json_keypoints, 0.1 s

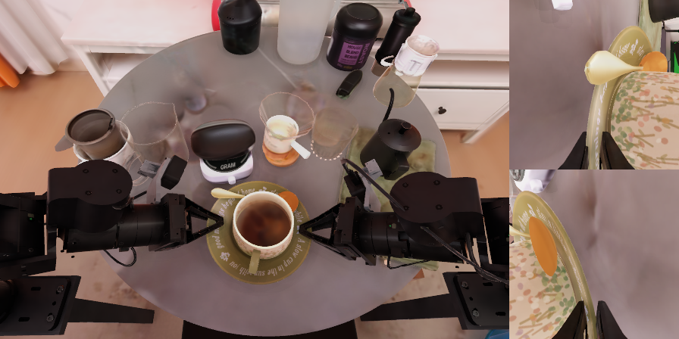R 99 -73 52, 25 76 -60, -13 -59 -80, 9. L 114 81 53, 22 -82 -53, -9 -56 82, 9. Camera -32 19 460, 51 -1 -86, -1 -100 1
{"right": {"points": [69.5, -164.2, 124.6, 101.0, -64.3, 64.2, 97.2, -81.6, 40.8]}, "left": {"points": [86.7, 178.7, 116.9, 112.3, 72.5, 65.2, 114.9, 88.9, 41.0]}}

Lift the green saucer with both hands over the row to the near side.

{"right": {"points": [69.9, -162.3, 104.7, 100.4, -65.2, 40.4, 98.3, -77.1, 24.5]}, "left": {"points": [89.1, 176.7, 95.8, 113.8, 74.9, 36.5, 115.5, 86.7, 20.4]}}
